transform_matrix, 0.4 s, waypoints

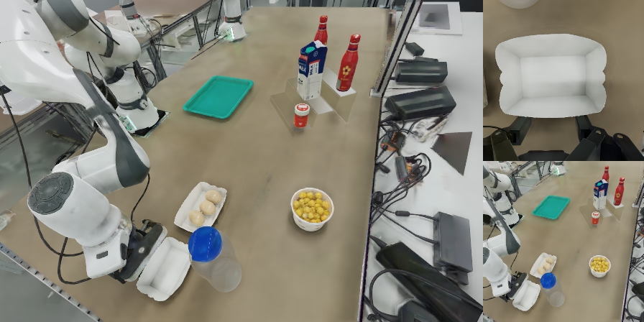R 503 463 22, 0 1 -100, 100 -1 -1, 65. Camera 539 841 642, -55 -34 -76, -41 91 -11
matrix: 0.009 1.000 -0.005 0.503 1.000 -0.009 0.010 0.463 0.010 -0.005 -1.000 0.022; gripper: 0.065

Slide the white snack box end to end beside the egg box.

matrix: 0.008 1.000 -0.004 0.505 1.000 -0.008 0.002 0.450 0.002 -0.004 -1.000 0.028
